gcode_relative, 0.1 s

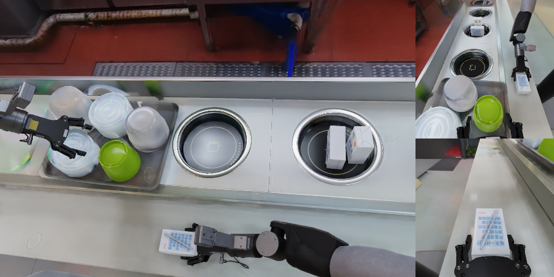R 258 32 26, 2 91 -42, 100 -3 0, 69. L 455 283 277, 5 -73 -68, -100 -6 -1, 69. Camera 103 -189 961, 46 19 -87, 10 -98 -16

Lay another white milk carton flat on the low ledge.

T1 G91 G1 X-0.3 Y-0.2 Z0.2 A0.0 B0.0 C0.0 S70.4
T2 G91 G1 X0.0 Y0.0 Z0.0 A0.0 B0.0 C0.0 S70.3
